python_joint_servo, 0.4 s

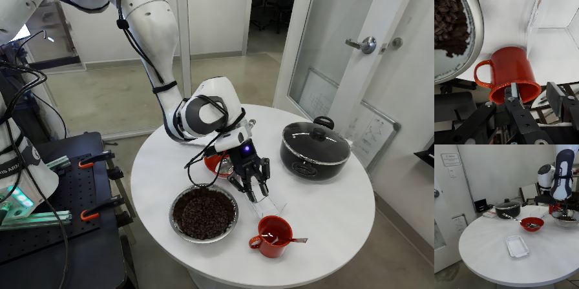R joints 31 56 -48 -123 -12 176 101, 564 -263 124, 14 -60 -79, 99 8 11, 37. Camera 260 -578 658, 36 68 -64, 90 -44 3
arm.servo_j([0.541, 0.969, -0.836, -2.150, -0.214, 3.075, 1.771])
arm.gripper.move(0.037)

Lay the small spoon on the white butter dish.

arm.servo_j([0.272, 0.855, -0.720, -2.081, -0.306, 3.085, 1.523])
arm.gripper.move(0.041)
